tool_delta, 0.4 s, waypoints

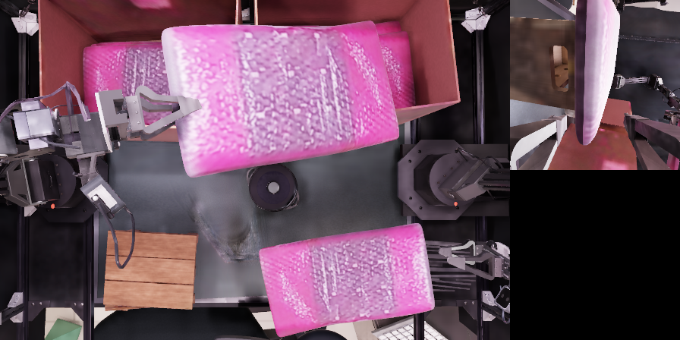R 420 755 -171, -98 20 -4, -20 -98 -9, 54. L -82 450 89, 92 34 21, 35 -94 1, 31. Camera 921, 0 100 2, 100 0 0

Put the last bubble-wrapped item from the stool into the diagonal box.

R517477517475514507501 L583513595498496497469
